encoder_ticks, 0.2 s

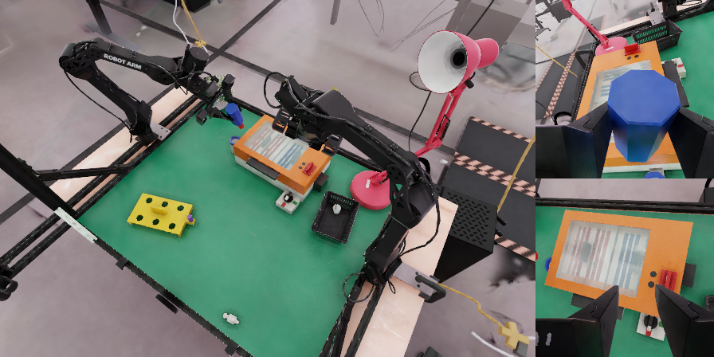R joints -13 94 98 -70 21 65, 144 -112 262, 44 28 -85, 19 -96 -22, 29. L joints 37 65 38 -3 27 35, 146 136 216, 11 -90 -43, -95 3 -30, 38. Camera -389 -344 914, 46 31 -83, 55 -83 0
1905,3123,3162,1252,2291,2785,29,2472,2789,2484,2012,2350,2443,38

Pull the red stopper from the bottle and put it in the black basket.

1941,3079,3179,1257,2294,2771,30,2434,2786,2477,2054,2304,2486,0
